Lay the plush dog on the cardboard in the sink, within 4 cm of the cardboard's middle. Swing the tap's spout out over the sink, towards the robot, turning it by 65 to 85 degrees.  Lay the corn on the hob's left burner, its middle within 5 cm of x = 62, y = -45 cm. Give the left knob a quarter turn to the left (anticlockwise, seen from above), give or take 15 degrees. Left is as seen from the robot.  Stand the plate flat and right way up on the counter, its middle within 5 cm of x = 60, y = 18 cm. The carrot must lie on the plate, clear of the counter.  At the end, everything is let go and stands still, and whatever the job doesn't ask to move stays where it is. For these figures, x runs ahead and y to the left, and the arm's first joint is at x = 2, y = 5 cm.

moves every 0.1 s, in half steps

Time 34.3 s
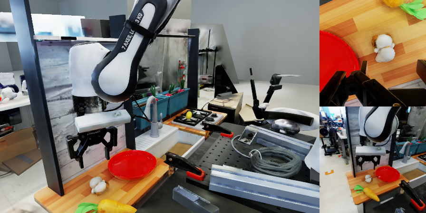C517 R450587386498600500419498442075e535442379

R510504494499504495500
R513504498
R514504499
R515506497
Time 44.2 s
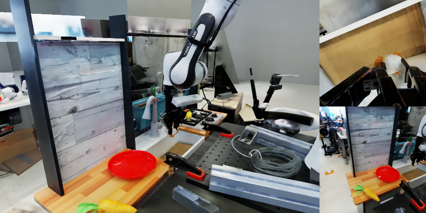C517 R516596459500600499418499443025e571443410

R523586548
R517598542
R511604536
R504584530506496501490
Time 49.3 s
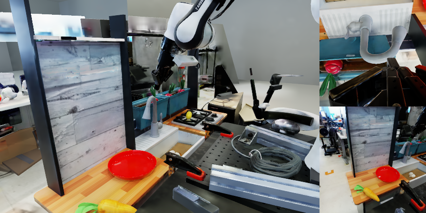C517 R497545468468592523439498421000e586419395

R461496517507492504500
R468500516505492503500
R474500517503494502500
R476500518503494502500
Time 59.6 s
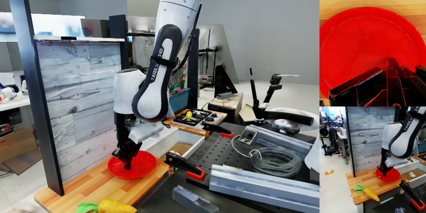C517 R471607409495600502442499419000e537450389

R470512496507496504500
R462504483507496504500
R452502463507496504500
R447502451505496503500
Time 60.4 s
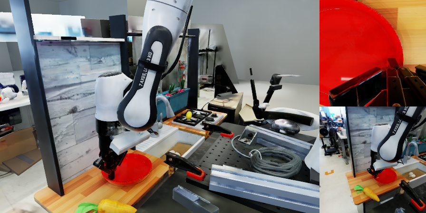C517 R459607396493600503442498418000e531453382

R443508442
R443508442
R452508454
R463508465
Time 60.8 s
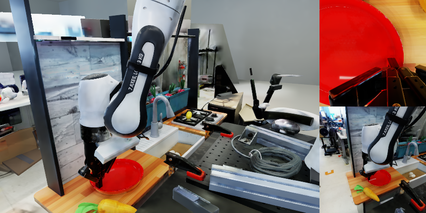C517 R451607385493600504443499418000e527455375

R475508483
R484508495
R494472503499494497514
R498434508499486495509
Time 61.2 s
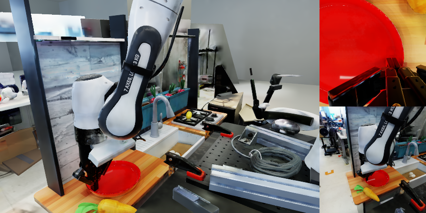C517 R449607383493600504443499418003e526455374

R509414496496476491517
R521400487494470490508
R545414466492464486523
R566434446488458484514
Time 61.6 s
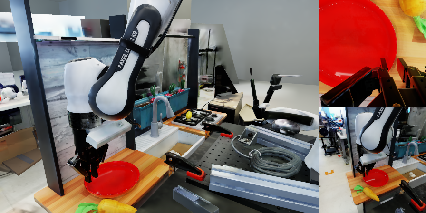C517 R449596381498600500454499411026e531448376

R575454434488458484527
R573466438489462487517
R564472449491466488514
R547476470495476493508
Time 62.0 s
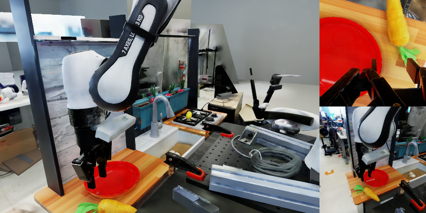C517 R457592371506600495469497405049e534443377

R540476479496480495514
R535478483496482495514
R534478485496482495514
R531478486498484496506
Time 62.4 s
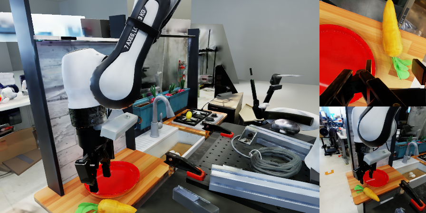C517 R460591367509599493476495403063e535442378

R528478488498486496500
R527478490498486496500
R525478489498486496500
R524480491498486499500
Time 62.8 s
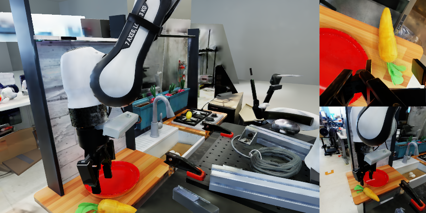C517 R462590365511599492480494402063e535441378

R521482496498488499500
R518484501500492500500
R516484505500494500500
R513484505
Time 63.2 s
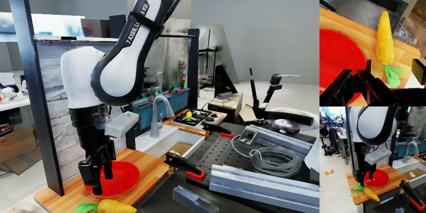C517 R463590364512599491482493402063e536440378

R512484507
R512484507
R510486506
R508490502
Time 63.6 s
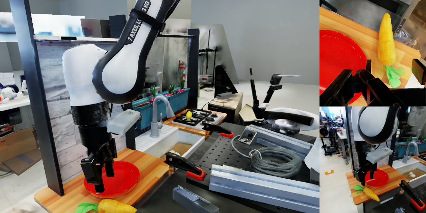C517 R464588364512599491484493402063e537439378

R504494500
hold
hold
R497504498
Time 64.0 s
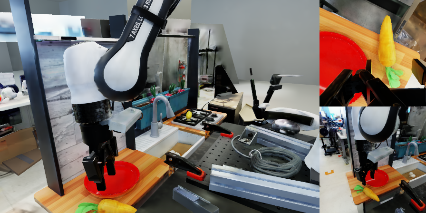C517 R465587364512599492485494401063e537438377

R496504500
R496504500
R496504500
R496504500
R496504500
R496504500
R496534495500500500494
R499564490500500500494
R498582487500500500495
R499602490
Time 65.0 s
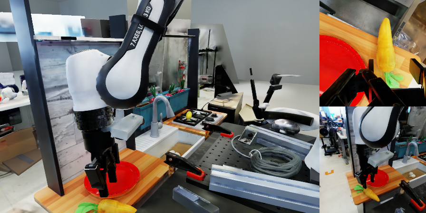C517 R467593363513599490484492402057e535441378

R497610494
R496614495
R491586499505498503500
R487556502507498504500
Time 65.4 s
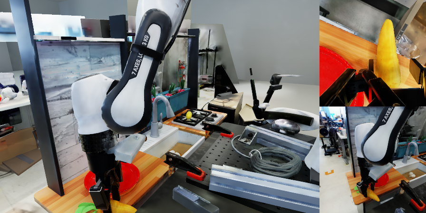C517 R468605361513599489484491402057e531449378

R484530507508500502460
R485514510508500502460
R487508511508500502460
R491508508508500502460
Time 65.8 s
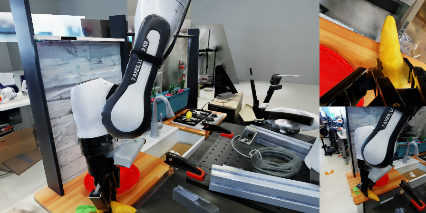C517 R467608361512599489485491402032e530452378

R494510506506500501467
R496510502504500500471
R497508501502500501471
R499506502500500500471
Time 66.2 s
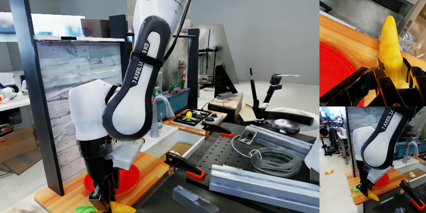C517 R466608362512599492485494401030e529452377

R499504502
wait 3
R500462500
R500420500
R503378499
R510340499
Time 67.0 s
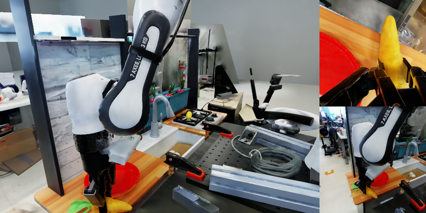C517 R463603362509599492485494401030e530449377

R524362498
R534398497500500493490
R542440492498498492490
R542468487497498494490
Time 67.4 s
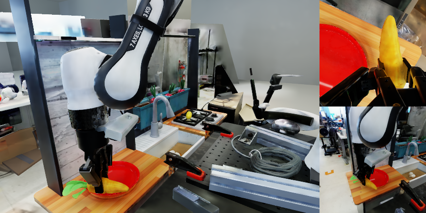C517 R462590363509599494485495401030e535440377

R536478486495500493490
R532476488494500494490
R523474492
R515476497
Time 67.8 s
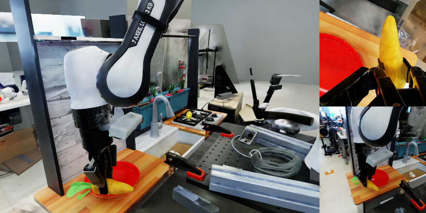C517 R466589362511599491484493402030e536438377

R509484501
R504492500
hold
R497504498
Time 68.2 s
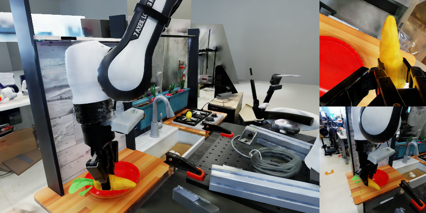C517 R467587362512599492485493401029e538436377

R496506500
R496506500
R496506500
R496506500
R496506500
R496506500
R496506500
R489508531502500504490
R484510560506500506490
R481512581507500508490
R479514596507500511490
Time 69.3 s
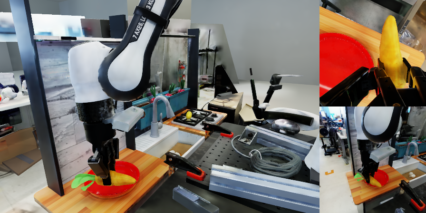C517 R466587369511599493484495401029e538437378

R477516600506498513490
R475518603508498514490
R479516576507496511490
R479522573507496511490
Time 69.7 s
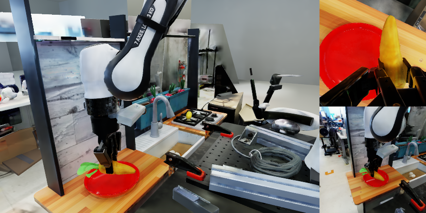C517 R464588381507600495483496402029e539438382

R476526574509496512490
R473532586511496513490
R478556575507496511490
R481580558507496508490
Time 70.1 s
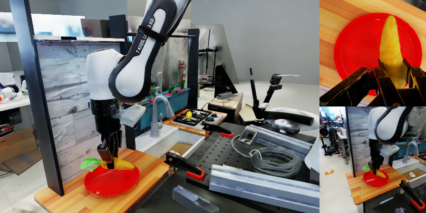C517 R463593393503600498483499401029e539443385

R483598538503496506490
R483588522504496505490
R481570512504496505490
R481542510504496505490
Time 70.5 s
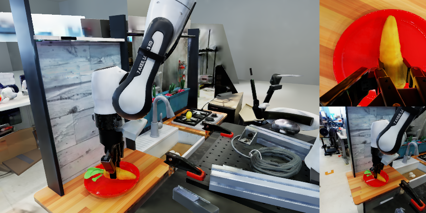C517 R463603396502600497483498401029e536451388

R482520508506496506490
R483506509507496504527
R486502508507494504527
R489502507507494504527
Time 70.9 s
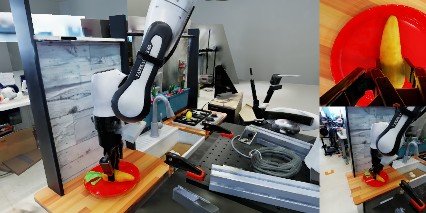C517 R462606396501600497483497401042e535453388

R492502507507496504519
R493504505505498503510
R496504502
hold
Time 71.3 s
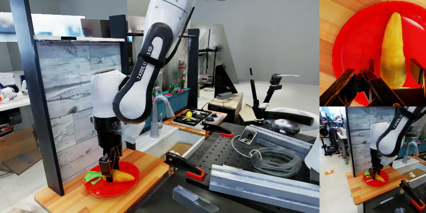C517 R461606397500600499486499401056e535453387

hold
hold
hold
hold
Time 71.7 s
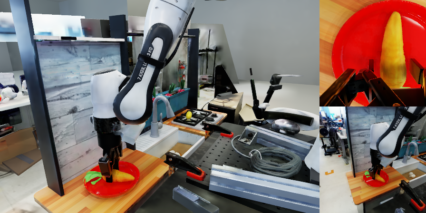C517 R461606397500600500485500401056e535453387

hold
R500462500
R500426500
R507388495500500500505
R521358487499500497505
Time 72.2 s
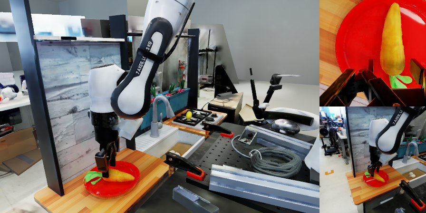C517 R457600397497600501485501401060e536449386

R548344477499500495517
R567342467497500494513
R583344460495500493524
R577386466495500493514
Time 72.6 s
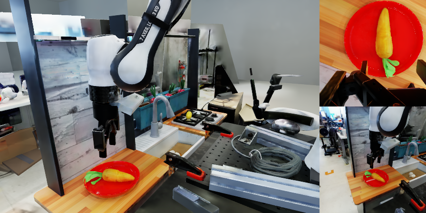C517 R459580395497600502485501401079e544435384

R580388465496500491513
R567424472495498493500
R555448476495498493500
R546468485495498493500
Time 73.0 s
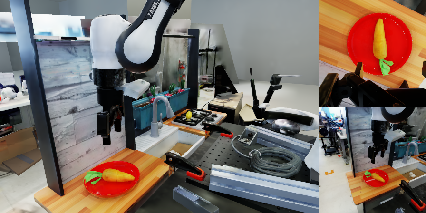C517 R464570393497600502484502401088e550426381

R537482487495498493500
R532486488494498494500
R529486489494498494500
R525486493496498495500
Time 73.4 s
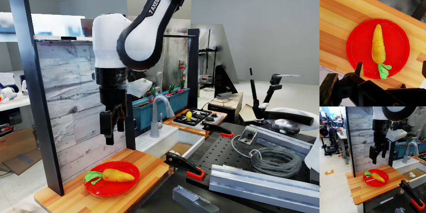C517 R467570392499600500484500401088e551425380

R516486496
R508490498
R502496497
hold
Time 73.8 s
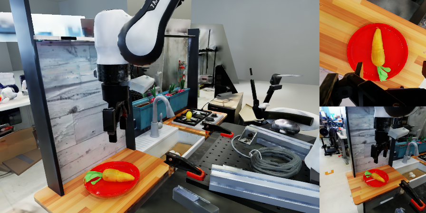C517 R469568391501600500485500401088e553423380

R498504499
R497504501
R496504502
R496504502
R496504502
R496504502
R496504502
R496504502
R496504502
R495504501
R495502501
R495502501
R496502500
R496502500
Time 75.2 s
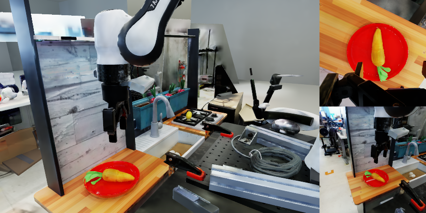C517 R469568391501600500485500401088e553423380

hold
hold
hold
hold
